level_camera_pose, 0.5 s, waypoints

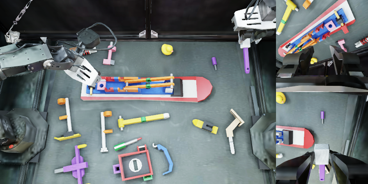R 294 587 377, -6 99 9, 99 5 9, 23. L -172 678 309, 33 92 20, -76 14 63, 36. Camera 849, -4 94 35, 100 4 0
R573647344494599509599505509023 L457669327533592520424514563036

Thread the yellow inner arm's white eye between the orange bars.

R583641331492598519599506510000 L465678318540590517442510581037
